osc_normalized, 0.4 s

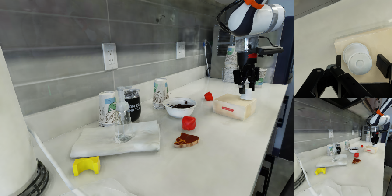R 370 -236 101, -14 2 -99, 18 98 0, 64. Camera 71 535 314, 76 -57 -31, -61 -79 -4

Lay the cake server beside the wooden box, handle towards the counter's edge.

[0.006, 0.018, 0.091, 0.000, 0.000, 0.000, -0.48]
